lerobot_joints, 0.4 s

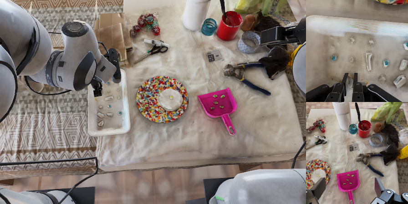R joints -3 -64 -6 -161 -1 125 -8, 350 -344 400, 48 2 -87, 1 -100 -1, 88. L joints -21 13 3 -146 -1 160 63, 430 162 30, 0 0 -100, -99 -16 0, 13. Camera -3 -2 863, 41 -5 -91, -6 -100 2
{"right_j1.pos": -3.4, "right_j2.pos": -64.0, "right_j3.pos": -6.2, "right_j4.pos": -160.6, "right_j5.pos": -1.1, "right_j6.pos": 125.0, "right_j7.pos": -8.0, "right_grip.pos": 100, "left_j1.pos": -20.7, "left_j2.pos": 13.5, "left_j3.pos": 2.6, "left_j4.pos": -146.3, "left_j5.pos": -1.0, "left_j6.pos": 159.6, "left_j7.pos": 62.9, "left_grip.pos": 15}

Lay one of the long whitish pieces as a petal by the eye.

{"right_j1.pos": -3.4, "right_j2.pos": -64.0, "right_j3.pos": -6.2, "right_j4.pos": -160.6, "right_j5.pos": -1.1, "right_j6.pos": 125.0, "right_j7.pos": -8.0, "right_grip.pos": 100, "left_j1.pos": -23.6, "left_j2.pos": 5.7, "left_j3.pos": 2.2, "left_j4.pos": -146.3, "left_j5.pos": 0.2, "left_j6.pos": 151.1, "left_j7.pos": 52.7, "left_grip.pos": 0}
